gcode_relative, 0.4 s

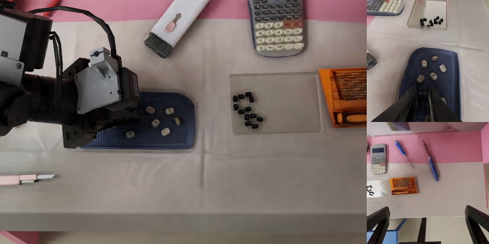R 278 -359 303, 48 1 -87, -1 -100 -2, 98. L 299 95 26, 12 -77 -62, -99 -15 -1, 18. Camera -6 -1 835, 34 3 -94, 1 -100 -3

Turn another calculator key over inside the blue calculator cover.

T2 G91 G1 X-4.0 Y1.4 Z-15.9 A1.1 B2.6 C0.2 S18.6
